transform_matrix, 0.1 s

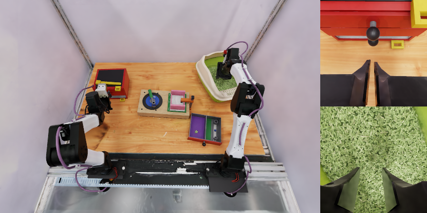R 574 -370 66, 57 -7 -82, -12 -99 1, 38. L 372 349 71, 86 4 -50, 4 -100 0, 7. Camera -115 11 854, 50 2 -86, 2 -100 -2
right matrix: 0.816 -0.119 0.566 0.574 -0.095 -0.993 -0.073 -0.370 0.570 0.006 -0.821 0.066; gripper: 0.038
left matrix: 0.504 0.042 0.862 0.372 0.021 -0.999 0.036 0.349 0.863 0.000 -0.505 0.071; gripper: 0.007

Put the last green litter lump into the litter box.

right matrix: 0.818 -0.111 0.565 0.573 -0.088 -0.994 -0.067 -0.370 0.569 0.005 -0.822 0.071
left matrix: 0.504 0.042 0.863 0.372 0.021 -0.999 0.036 0.349 0.864 0.000 -0.504 0.071
